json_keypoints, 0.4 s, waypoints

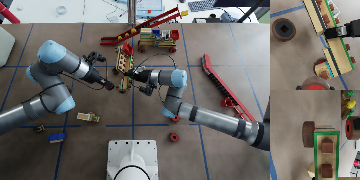R 482 22 89, 32 79 -53, 7 54 84, 32. L 412 124 112, -6 -47 -88, -52 -74 43, 52. Camera 184 -5 699, 32 -2 -95, -3 -100 1
{"right": {"points": [443.5, -71.9, 152.9, 480.2, 8.3, 67.4, 483.8, 36.5, 111.4]}, "left": {"points": [419.2, 180.3, 217.9, 393.4, 97.8, 127.2, 430.5, 151.2, 96.6]}}

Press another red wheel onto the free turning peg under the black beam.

{"right": {"points": [444.3, -71.2, 152.9, 482.1, 17.9, 81.2, 483.4, 28.8, 98.4]}, "left": {"points": [423.6, 159.2, 216.5, 406.6, 88.5, 119.8, 425.4, 109.5, 106.2]}}
